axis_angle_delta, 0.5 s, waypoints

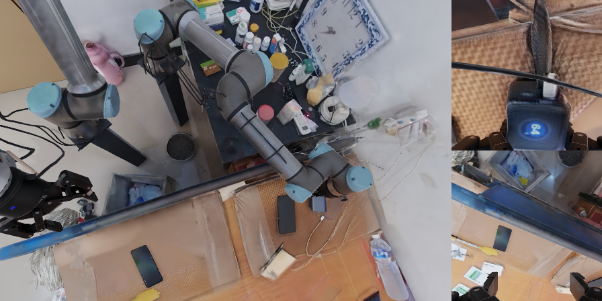R 417 -313 529, 38 -1 -93, 6 100 2, 87. L 948 261 138, 12 -5 -99, 66 75 4, 63. Camera 623 -97 1041, -12 24 -96, 73 68 8

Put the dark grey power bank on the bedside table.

right position: 9.2 -6.5 -16.1; rotation: 0.23 0.93 -0.29 23.5
left position: -1.8 -5.9 13.0; rotation: -0.47 -0.61 0.64 6.5; gripper: 2.2
